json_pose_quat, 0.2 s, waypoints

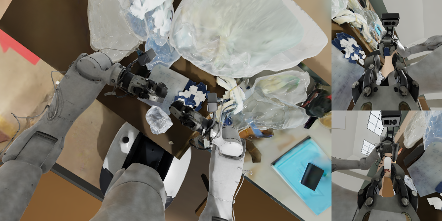R 343 42 182, 12 99 5, 50 -1 -87, 17. L 363 90 194, 1 -100 0, -50 0 87, 30. Camera 369 78 728, -8 -3 -100, 42 -91 0
{"right": {"position": [0.343, 0.042, 0.182], "rotation": [0.689, -0.675, -0.138, -0.227], "gripper": 0.017}, "left": {"position": [0.363, 0.090, 0.194], "rotation": [0.683, 0.683, -0.180, 0.184], "gripper": 0.030}}

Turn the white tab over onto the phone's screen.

{"right": {"position": [0.342, 0.045, 0.182], "rotation": [0.692, -0.670, -0.141, -0.228], "gripper": 0.014}, "left": {"rotation": [0.683, 0.683, -0.181, 0.183]}}
